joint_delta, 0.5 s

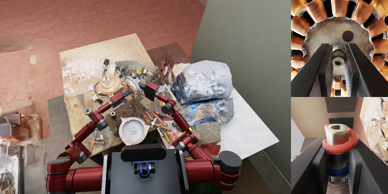R joints 148 -113 65 54 42 -28 -115, 620 -1 359, 63 77 -1, -4 3 -100, 15. L joints -116 -83 140 -106 -14 29 97, 557 84 364, 61 -79 -5, 22 23 -95, 11. Camera -87 0 1315, 53 -3 -85, -6 -100 0

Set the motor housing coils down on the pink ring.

R496506465527483513447497 L569501489508535361562489
